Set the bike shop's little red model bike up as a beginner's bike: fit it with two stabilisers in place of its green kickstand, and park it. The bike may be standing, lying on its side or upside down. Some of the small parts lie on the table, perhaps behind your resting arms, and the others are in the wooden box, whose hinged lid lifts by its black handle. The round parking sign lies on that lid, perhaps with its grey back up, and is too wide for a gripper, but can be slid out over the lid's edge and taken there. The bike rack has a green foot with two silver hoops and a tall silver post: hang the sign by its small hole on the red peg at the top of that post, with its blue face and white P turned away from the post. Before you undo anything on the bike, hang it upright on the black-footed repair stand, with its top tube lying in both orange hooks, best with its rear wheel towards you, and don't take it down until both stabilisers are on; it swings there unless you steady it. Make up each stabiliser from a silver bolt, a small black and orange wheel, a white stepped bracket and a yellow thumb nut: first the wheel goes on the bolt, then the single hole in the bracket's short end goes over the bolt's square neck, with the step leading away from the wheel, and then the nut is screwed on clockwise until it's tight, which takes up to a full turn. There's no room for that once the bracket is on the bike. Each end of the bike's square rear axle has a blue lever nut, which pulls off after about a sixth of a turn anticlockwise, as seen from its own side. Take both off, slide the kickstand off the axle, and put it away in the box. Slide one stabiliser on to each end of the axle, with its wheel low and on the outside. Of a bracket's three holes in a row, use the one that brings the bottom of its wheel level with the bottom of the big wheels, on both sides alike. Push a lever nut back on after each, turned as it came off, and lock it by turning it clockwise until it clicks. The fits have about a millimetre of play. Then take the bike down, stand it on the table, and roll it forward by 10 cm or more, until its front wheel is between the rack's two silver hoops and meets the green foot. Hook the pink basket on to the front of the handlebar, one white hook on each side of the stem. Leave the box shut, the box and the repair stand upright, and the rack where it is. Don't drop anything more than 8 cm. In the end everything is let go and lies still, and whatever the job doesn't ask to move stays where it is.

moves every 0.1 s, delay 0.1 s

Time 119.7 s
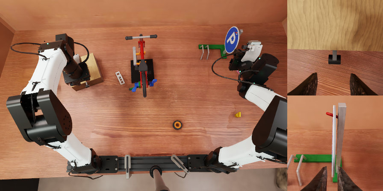C572 R605660359501534594600501499014 L429672326500600499593501536039

hold
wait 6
L501509498
L503520495499501499500
L504528493
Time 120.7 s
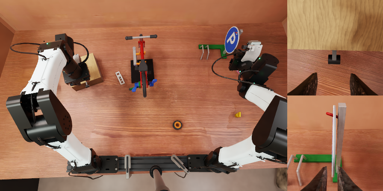C572 R605660359501534594600501499014 L429673326500600500593500536039

L504532490497501499500
L503529492497501499500
L503527493497501499500
L503524495497501500500
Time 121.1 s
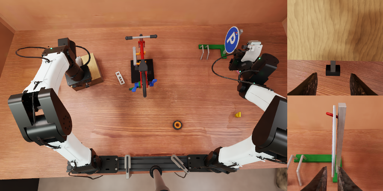C572 R605660359501534594600501499014 L429678327500600502593499536039

L502523495496500499500
L503520493495500499500
L503518492496501499500
L503515493496501500500
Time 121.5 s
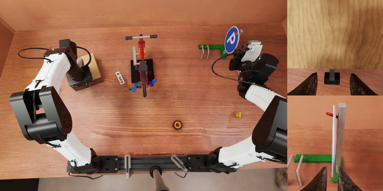C572 R605660359501534594600501499014 L429680327500600503593499536039

L503515492496501500500
L503515492496501499500
L503515491496501499500
L503512493496501500500
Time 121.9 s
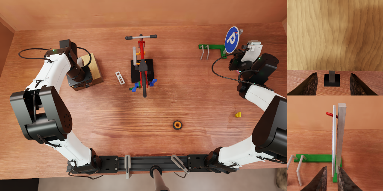C572 R605660359501534594600501499014 L429682327500600502593499536039

L502508495
L501504498
L501501499
L500501500
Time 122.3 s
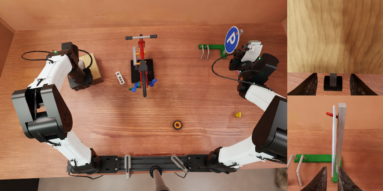C572 R605660359501534594600501499014 L429684325500600499593500536039

hold
hold
L500500500500500500472
L500500500500500500472
L500500500500500500487
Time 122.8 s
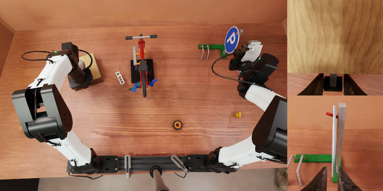C572 R605660359501534594600501499014 L429684325500600499593500536021

L500500500500500500494
L503495497502497500494
L506490494504494500494
L505475489507494503504
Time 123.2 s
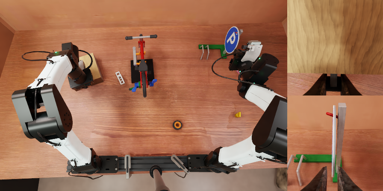C572 R605660359501534594600501499014 L429684325500600501593500536018

L503461485508493506500
L499438497515494508500
L496425508519495509500
L487424517521496510500
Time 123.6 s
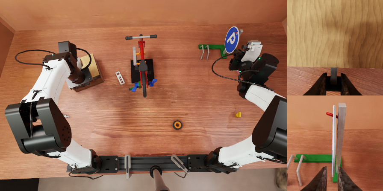C572 R605660359501534594600501499014 L429672326494599515592500539018

L480424523522496511500
L475431530522496511500
L474436535521496511500
L470439542522496512500
